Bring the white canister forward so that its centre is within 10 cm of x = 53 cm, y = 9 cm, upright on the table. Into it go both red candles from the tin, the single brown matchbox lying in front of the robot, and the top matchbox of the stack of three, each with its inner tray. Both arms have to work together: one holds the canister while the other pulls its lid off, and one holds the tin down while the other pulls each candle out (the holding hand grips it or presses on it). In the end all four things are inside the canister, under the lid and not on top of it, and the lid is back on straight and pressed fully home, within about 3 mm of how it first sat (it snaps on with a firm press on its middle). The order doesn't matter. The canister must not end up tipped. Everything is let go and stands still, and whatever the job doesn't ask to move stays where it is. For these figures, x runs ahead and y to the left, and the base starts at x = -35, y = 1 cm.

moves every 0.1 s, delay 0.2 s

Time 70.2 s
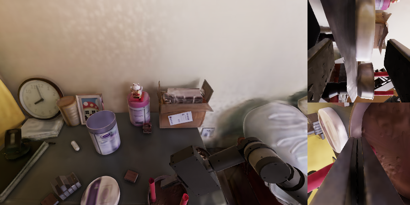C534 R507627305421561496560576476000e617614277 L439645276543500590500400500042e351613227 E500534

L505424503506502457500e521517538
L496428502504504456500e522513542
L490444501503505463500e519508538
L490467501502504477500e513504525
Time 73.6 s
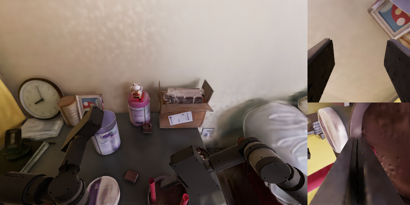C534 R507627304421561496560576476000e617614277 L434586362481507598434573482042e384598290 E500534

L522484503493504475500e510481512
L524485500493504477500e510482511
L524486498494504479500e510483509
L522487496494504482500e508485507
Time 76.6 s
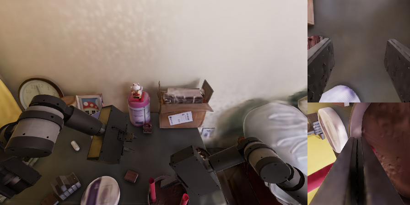C534 R507627305421561496560576476000e617614277 L481606328545584531494538408042e393582300 E500534

L514494457482506494500e501500500
L511492462484505494500e501500500
L509491469487505495500e500500500
L506492478491504497500e501499500
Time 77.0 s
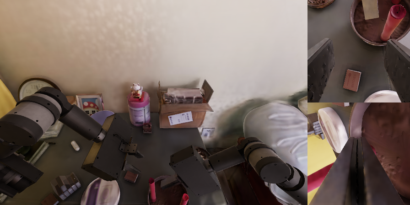C534 R507627305421561496560576476000e617614277 L488604308555583502487511401042e393582300 E500534

L503495488495502498500e500500500
L501498495e500500500
hold
hold
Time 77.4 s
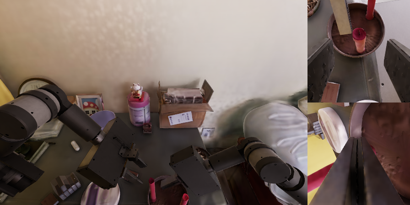C534 R507627305421561496560576476000e617614277 L490602301559580490483500401042e393582300 E500534

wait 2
R502504500500502499500 L502503500
R504509499500503497500 L504507500
R505511498500503497500 L505508499
R505510499500503497500 L505507499
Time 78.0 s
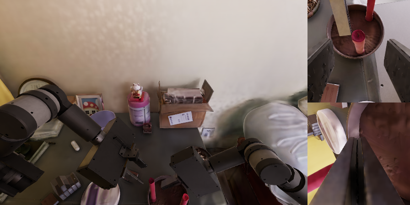C534 R507628305422562497561575474000e617614277 L491602300559580490483500401042e393582300 E500534

R503506500 L503504499
R503505500500501499500 L503504499
R504507499500502498500 L504506499
R503506499 L503505500
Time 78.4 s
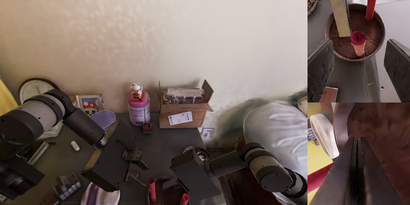C534 R509631304424565500562573472000e618615275 L493605300559580490483500401042e394584300 E500534

R502504499e495506495 L503504500
R501504500e495507495 L504505499
R500503500500501499500 L504505499
R500503500 L503504499
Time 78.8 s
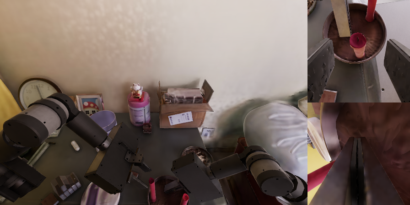C534 R510634304425566501563572471000e618617273 L494607300559580490483500401042e395585299 E500534

R500503499 L503504499
R500502500 L503504500
R500502500 L502503500
L502503499
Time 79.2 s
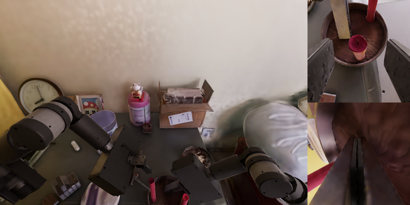C534 R510635304426567502564571471000e617617273 L495608299559580490483500401042e396586299 E500534

R500502500 L502503499
R500502500e495505496 L502503499
Re494506495 L501502500
R501502500 L501502500
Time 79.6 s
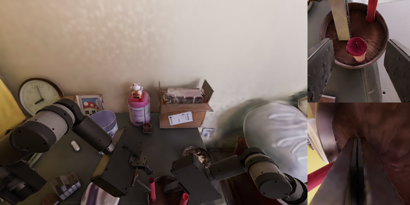C534 R510635304425566502563572471000e617618272 L496610299559580490483500401042e396587299 E500534

R501502500 L502502500
L501502500
R500502500 L501501500
R500502500 L501501499
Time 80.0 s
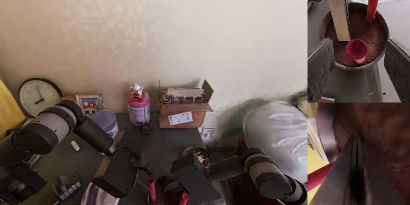C534 R510635304425566502563572471000e616619271 L497611299559580490483500401042e396587299 E500534

R500502500 L502502499
R501503499 L502502500
R501503499 L501502500
R500503500e495505496 L501502500
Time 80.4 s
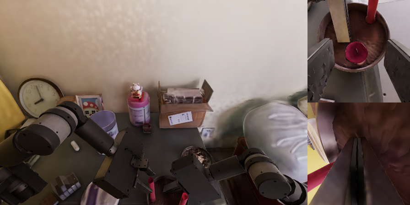C534 R509635304425566502562573471000e616619271 L497611299559580490483500401042e397587299 E500534

R501503500e494505496 L501502500
R501503499 L501502499
R501502499
R501502500
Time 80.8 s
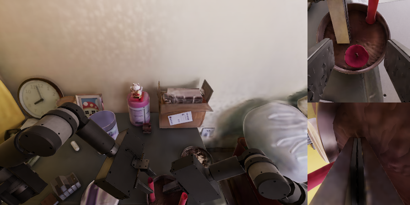C534 R509635304424565502562573472000e614621270 L498612299559580490483500401042e397588298 E500534

R501503500
R501502499
R501502499
R501503499
R502503500
R501502500
R501502499
R502502499
R501503499
R501503500
R501502500
R501502499 L500500501500500500494
R502503499 L500500503500500500494
R501502500 L500499502500500500488
R501502499 L500500501500499500488
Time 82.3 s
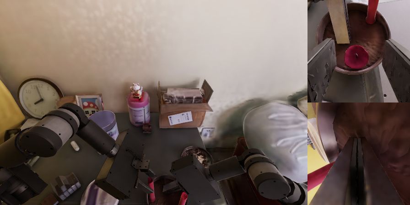C534 R509635304424565503562573472000e614621270 L498612299559580490483500401038e397588298 E500534

R501503499 L500500500500500500488
R501502500 L500500500500500500488
R501502500 L500494500500500500488
R501503499 L500488500500500500489
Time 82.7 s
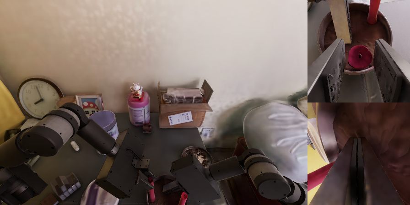C534 R509635304424565503562573472000e614621270 L498612300559580490483500401021e397588298 E500534

R501503499 L500492500500500500490
R502502500 L500491500500500500491
R502502499 L500488500500500501494
R501503499 L500485501500500500504
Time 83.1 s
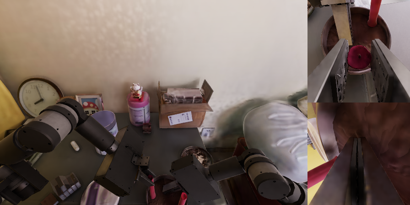C534 R509635304424565502562573472000e614621270 L498609300559580490483500401017e398586299 E500534

R501502500 L499485501
R502502500 L499492501
R502503499 L499492501
R501503499 L497488502
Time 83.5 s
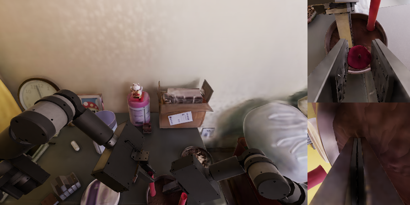C534 R509635304424565502562573472000e614621270 L498604300559580490483500401017e399582301 E500534

R501502499 L496486504
R501502500 L496487505
R501503500 L497493503
R501502499 L497493503
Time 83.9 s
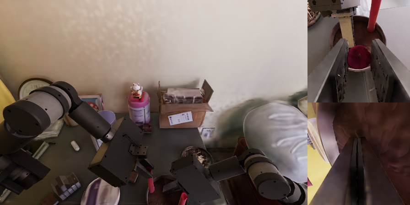C534 R509635304424565502562573472000e614621270 L497599301559580490484500401017e399579301 E500534

R502502499 L496489504
R502503500 L498492503
R501503500 L497493503
R501502499 L496490504
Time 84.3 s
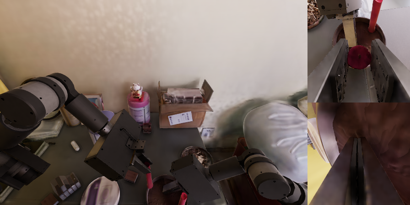C534 R509635304424565502562573472000e614621270 L496596303560580490484500401017e398576302 E500534

R501502499 L497492502
R501503499 L497492503
R502502500 L496490504
R502502500 L497493503
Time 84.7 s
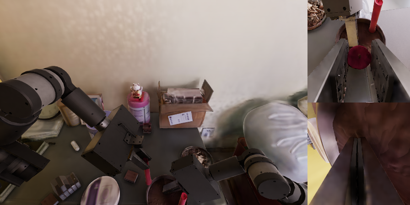C534 R509635304424565502562573472000e614621270 L494592304559580490484500401017e398574302 E500534

R501502499 L497492503
R501503499 L496489504
R501503499 L497492503
R501502500 L497493503
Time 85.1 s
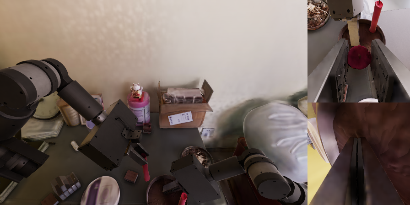C534 R509635304424565502562573472000e614621270 L493589305559580490484500401017e398572303 E500534

R502502500 L496490504
R502502499 L497492503
R501503499 L497492503
R501503499 L496490504
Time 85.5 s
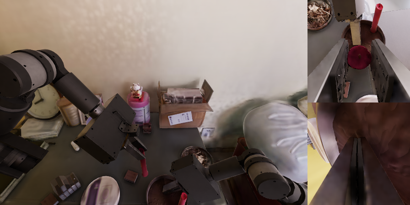C534 R509635304424565502562573472000e614621270 L491585306559580490484500401017e398569303 E500534

R501502500 L497493503
R501502500 L497493503
R501502499 L496489504
R501502499 L497492503
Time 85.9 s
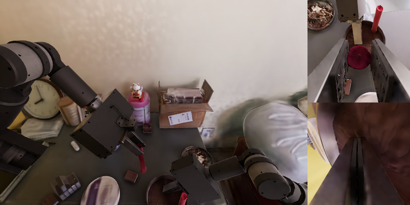C534 R509635304424565502562573472000e614621270 L490582308559580490484500401017e397566303 E500534

R502503500 L496493503
R502503500 L495491505
R501502499 L497493504
R501502499 L496494504
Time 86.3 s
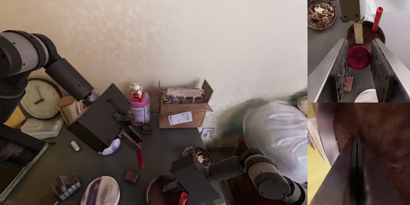C534 R509635304424565502562573472000e614621270 L488578309559580490484500401017e397564304 E500534

R501502500 L493492506
R501503500 L495495505
R502503499 L499498502
R502502499
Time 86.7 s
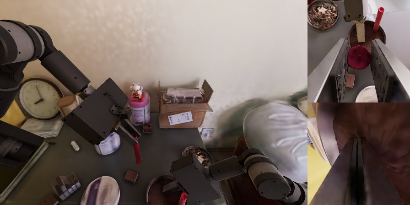C534 R509635304424565502562573472000e614621270 L486575312559580490484500401017e397562304 E500534

R501502500
R501503500
R501503499
R501502499
R502502500
R502503499
R501502499
R501502500
R501503500
R501503499
R501502499
R502502500 L498500504501498501500e500500500
R502502500 L493499516502493501500e500501500
R501502499 L485498533502487502500e499502500
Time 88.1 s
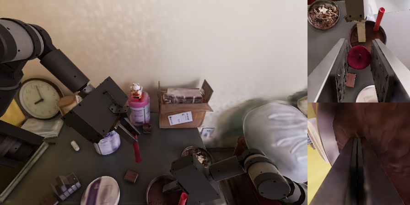C534 R509635304424565502562573472000e614621270 L486575312559580490484500401017e396561304 E500534

R501503499 L476497546502481503500e500502500
R501503500 L468496553502475504500e500503500
R501502500 L460496556501471504500e501503500
R502502499 L452498555499469504500e500504501
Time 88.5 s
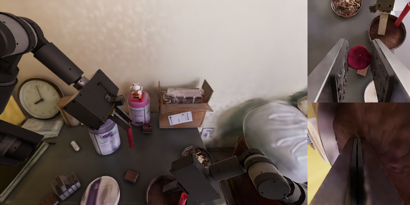C534 R509635304424565502562573472000e614621270 L478574327557582506507503400017e396562304 E500534

R502503499 L447500550498469503500e500505500
R501503499 L445501542497470503500e500505500
R501502500 L448503532496472503500e501504500
R501502500 L455504523496476502500e501503500
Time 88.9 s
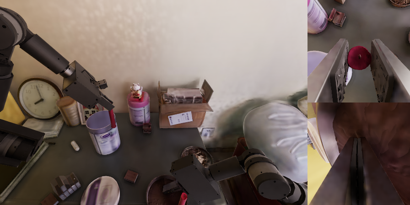C534 R509635304424565502562573472000e614621270 L457573349544585528550503413017e396563304 E500534

R501503499 L466504515497482501500e500503500
R502503499 L479503508498489501500e500502500
R502502500 L492501503499496500500e500500500
R501502500
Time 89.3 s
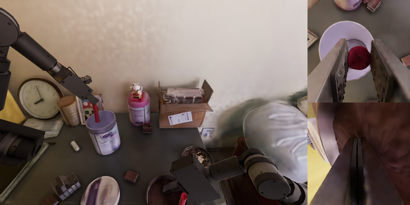C534 R509635304424565502562573472000e614621270 L440574358531588536574501433017e396565304 E500534

R501502499
R501503499
R501503500
R502502500
R502502500
R501503499
R501503499
R501502500
R501502500
R502502499
R502503499
R501503500
R501502500
R501502499 L499500503e500498500
R501503499 L497500509e499496500
R501503500 L497500510e499495500
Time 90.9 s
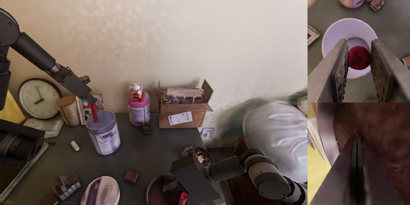C534 R509635304424565502562573472000e614621270 L439575359531588535575500434017e396565304 E500534

R501502500 L498500505e500497500
R501502499
R502502499
R502502500
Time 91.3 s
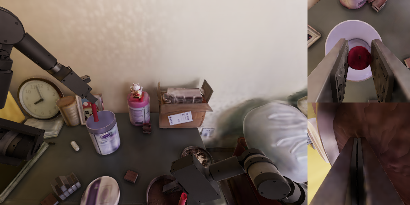C534 R509635304424565502562573472000e614621270 L438575361531588535575499434017e396564304 E500534

R501503500
R501503499
R501502499
R501502500
R502503500
R502503499
R501502499
R501502500
R501503500
R501503499
R501502499 L503510502498500502500e502501500
R502502500 L510536508494500505500e507507500
R502502500 L515567512489501508500e511514499
R501502499 L512588512486501510500e514518498
R501503499 L506592508487500511500e516519497
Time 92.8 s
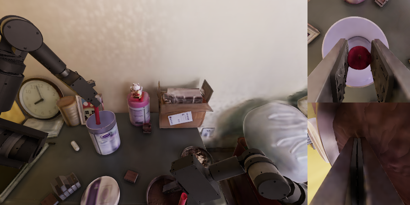C534 R509635304424565502562573472000e614621270 L440585364526592530576500435017e398566304 E500534

R501503500 L500580504490499510500e514517497
R502502500 L497552501494499506500e509511498
R502502499 L498520500498499502500e503505499
R501503499 L500504500
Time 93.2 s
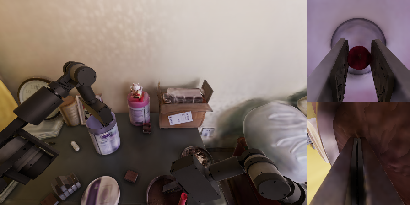C534 R509635304424565502562573472000e614621270 L442620367512598514576500435017e404573303 E500534

R501503500
R501502500
R501502499
R502503499
R501503500
R501502500
R502502499
R501502499
R501503500
R501503500
R501502499
R502502499
R502502500 L500499500500500500523
R501503500 L500499500500500500523
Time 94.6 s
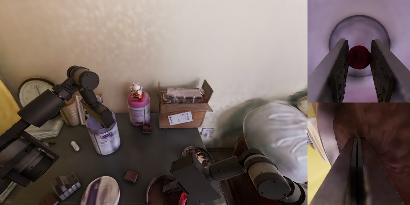C534 R509635304424565502562573472000e614621270 L442622367511598513576500435017e404574303 E500534

R501503499 L500500500500500500509
R501502499
R501502500
R501502500
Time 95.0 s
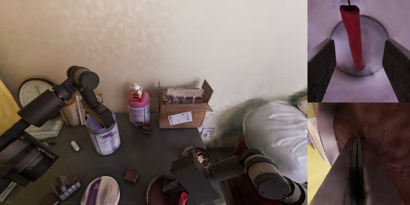C534 R509635304424565502562573472000e614621270 L442622367511598513576500435039e404574303 E500534

R501502499
R502503499
R502503500 L500497500
R501502500 L500495500
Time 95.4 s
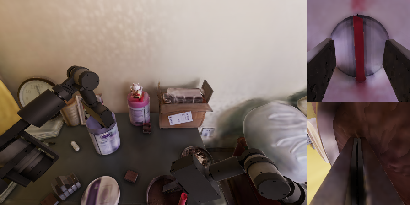C534 R509635304424565502562573472000e614621270 L442622367511598513576500435039e404574303 E500534

R501502499 L500497500
R502503500
R501502500
R501502499
R501503499
R501503500
R502502500
R501502499
R501503499
R502503500
R501502500
R501502499
R502502499
R501502500 L500486501502500498500e496496501
R501503500 L501454503507500494500e484489502
R501503499 L498431502511500491500e476484501
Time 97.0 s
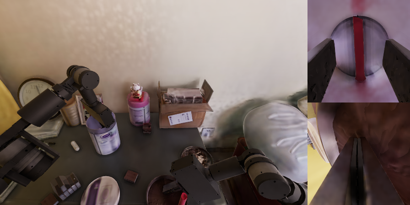C534 R509635304424565502562573472000e614621270 L442621367512598514576500435039e403573303 E500534

R501502499 L495442500510500492500e479488500
R502502500 L496475499505500497500e490496500
R502502500 L499496499
R501503499
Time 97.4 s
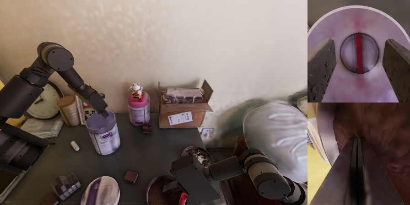C534 R509635304424565502562573472000e614621270 L441599368522594526576500435039e397568303 E500534

R501503499
R501502500
R501502500
R502502499
R502503499
R501503500
R501502500
R501502499
R501502499
R501503500
R501503500
R502502500 L505496502502501497500e495499499
R502502499 L519487503507504492500e483499498
R501502499 L534482496510507487500e471500495
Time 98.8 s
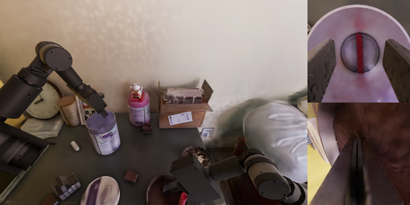C534 R509635304424565502562573472000e614621270 L442598368523594527576500435039e395568303 E500534

R501503500 L542485483509510484500e465500492
R501503500 L539493473504510485500e467501491
R501502499 L525499476500507491500e479500494
R502502499 L509500489500503497500e492500497
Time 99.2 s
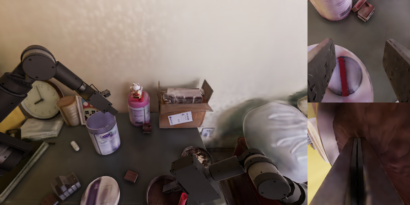C534 R509635304424565502562573472000e614621270 L456592364543584534568495427039e385568301 E500534

R501503500
R501502500
R501502499
R501503499
